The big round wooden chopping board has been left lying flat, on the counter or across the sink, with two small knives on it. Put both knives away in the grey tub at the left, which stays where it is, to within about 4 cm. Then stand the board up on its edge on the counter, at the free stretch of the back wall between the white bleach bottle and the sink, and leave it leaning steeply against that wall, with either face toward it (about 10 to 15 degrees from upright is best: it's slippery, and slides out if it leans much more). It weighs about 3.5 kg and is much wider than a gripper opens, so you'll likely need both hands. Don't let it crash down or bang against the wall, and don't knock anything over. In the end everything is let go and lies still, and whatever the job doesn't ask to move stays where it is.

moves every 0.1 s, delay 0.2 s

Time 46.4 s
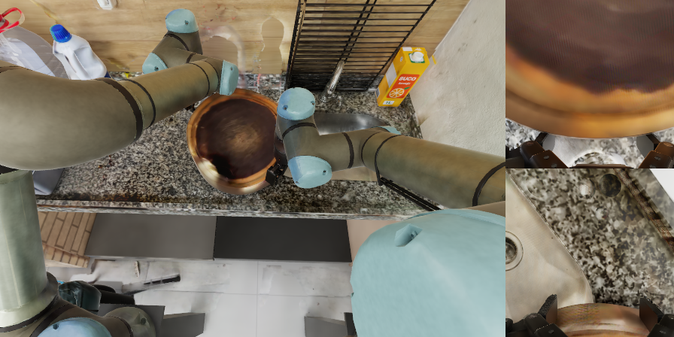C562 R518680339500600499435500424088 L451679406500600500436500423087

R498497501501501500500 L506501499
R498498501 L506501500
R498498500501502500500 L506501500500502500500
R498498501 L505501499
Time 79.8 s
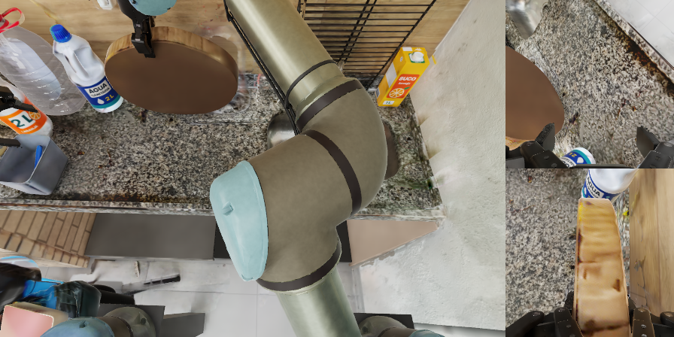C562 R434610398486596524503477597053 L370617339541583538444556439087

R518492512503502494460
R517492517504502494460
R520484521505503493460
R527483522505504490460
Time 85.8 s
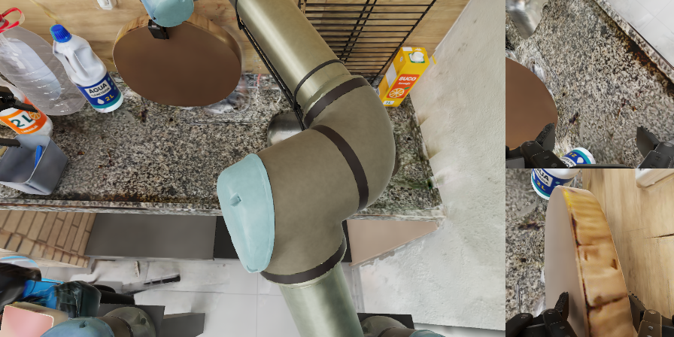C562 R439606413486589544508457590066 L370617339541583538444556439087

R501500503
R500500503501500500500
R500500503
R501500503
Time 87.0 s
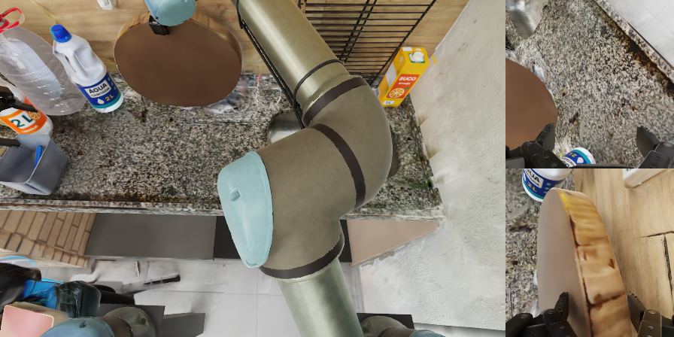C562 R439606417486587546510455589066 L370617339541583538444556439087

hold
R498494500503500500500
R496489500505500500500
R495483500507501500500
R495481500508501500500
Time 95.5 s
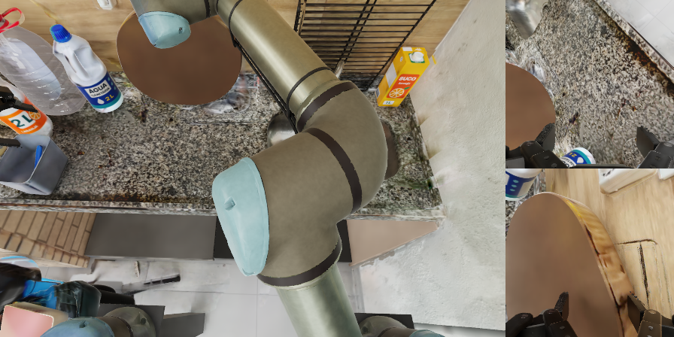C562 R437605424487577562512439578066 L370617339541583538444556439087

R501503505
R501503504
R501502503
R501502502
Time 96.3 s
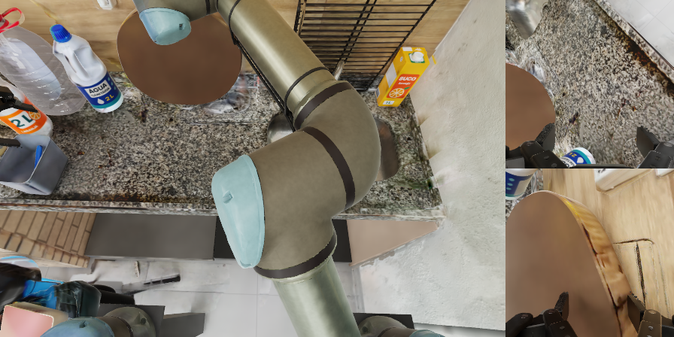C562 R437604426487578562512439579066 L370617339541583538444556439087

R500486494
R500487496
R500492498
R500496500
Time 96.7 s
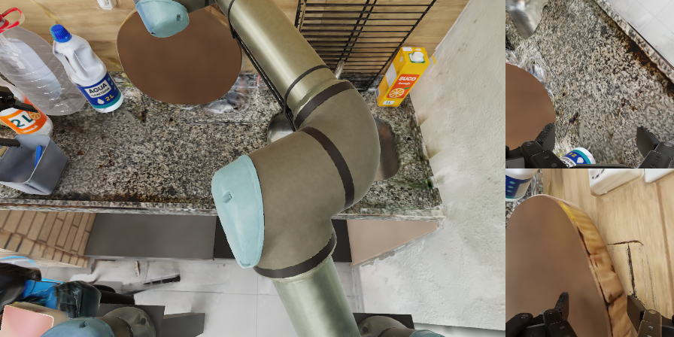C562 R437600424487578561512440579066 L370617339541583538444556439087

R500496500
R500496500
R500496500
R500497500
R500498500
hold
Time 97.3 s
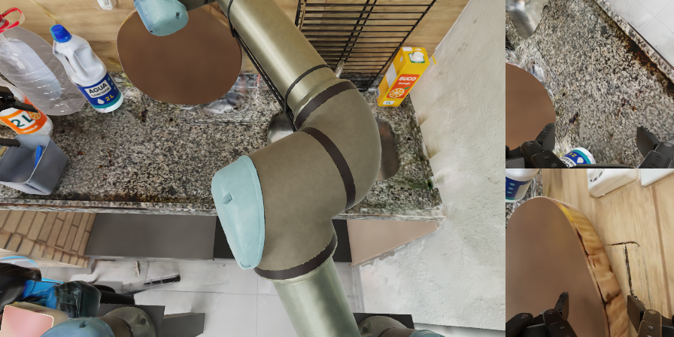C562 R437599424487578562512439579066 L370617339541583538444556439087

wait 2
R502498498
R506494491
R513490482500501500500
R520488472
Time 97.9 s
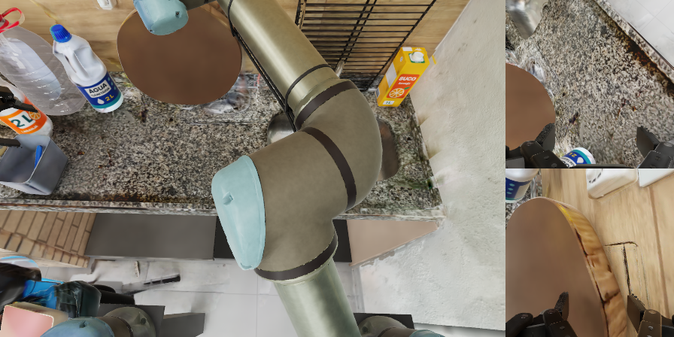C562 R438598423487578562512439579066 L370617339541583538444556439087

R527487464500502500500
R532487456500502500500
R535490450500503500500
R536495447
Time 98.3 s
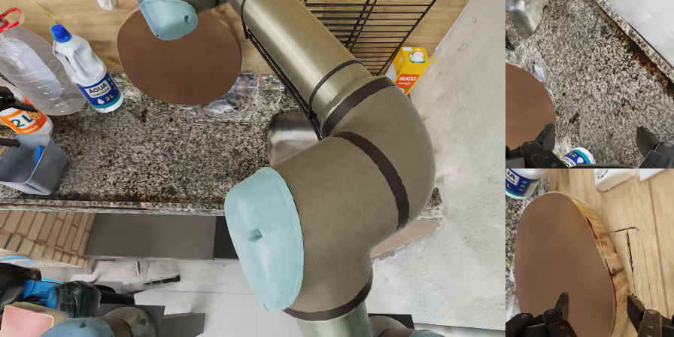C562 R446593411488578562514439578066 L370617339541583538444556439087

R535498447500502500500
R532502452
R525504462
R516503476500501500500
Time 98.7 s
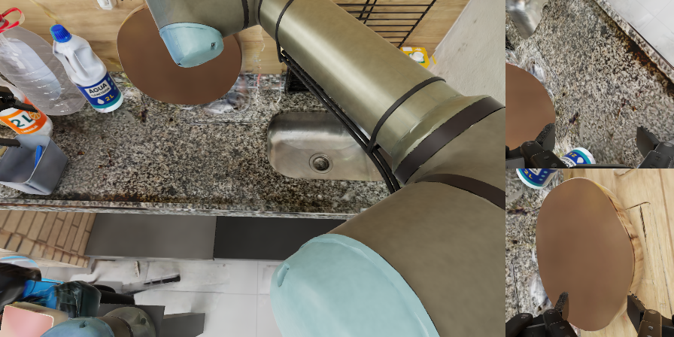C562 R459592392490577562515439578066 L370617339541583538444556439087

R507503489
R502501498
R500502500
hold
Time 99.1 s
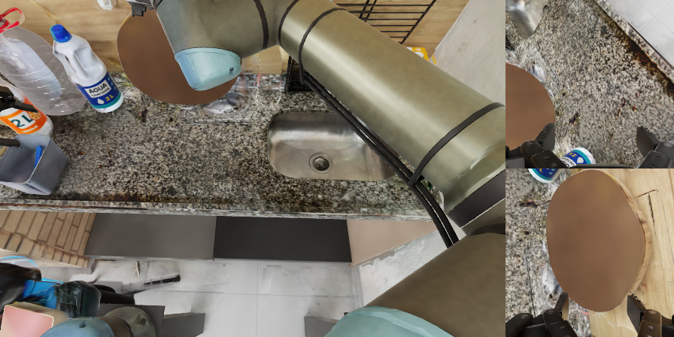C562 R463592386490577563516439578066 L370617339541583538444556439087

R500502500
hold
hold
hold
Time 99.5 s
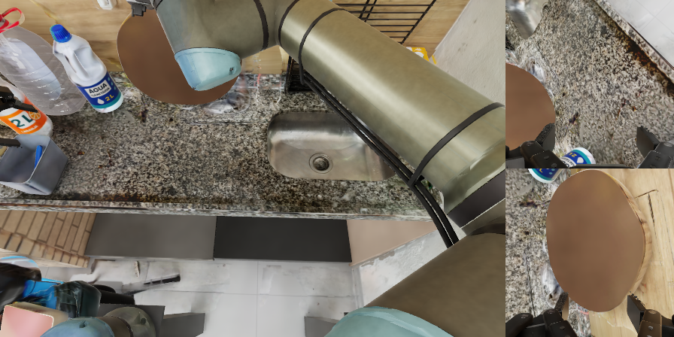C562 R463592386490577563516439578066 L370617339541583538444556439087

hold
hold
hold
hold
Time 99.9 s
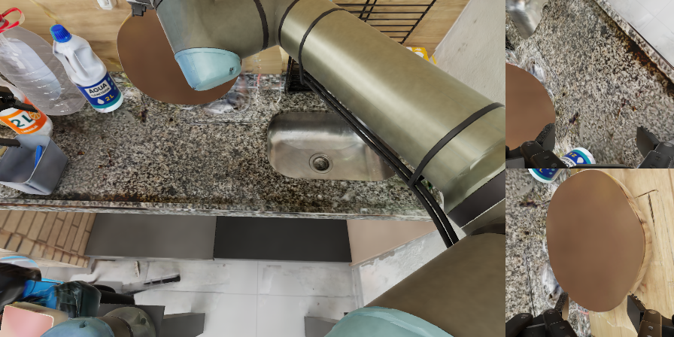C562 R463592386490577563516439578066 L370617339541583538444556439087

hold
hold
hold
hold
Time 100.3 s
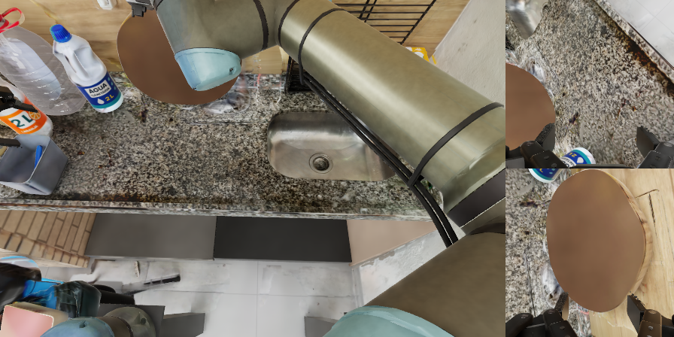C562 R463593386490577562516439578066 L370617339541583538444556439087

done
